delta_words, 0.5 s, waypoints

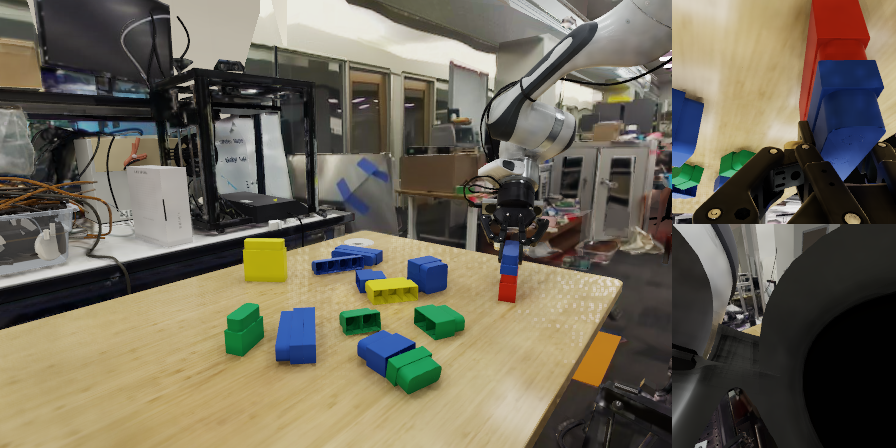R 360 241 759, -26 79 -56, 90 -1 -44, 31. Camera 316, 0 21 98, 100 1 0

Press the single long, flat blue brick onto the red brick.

R right 1 down 5 tipaway 0 close 31
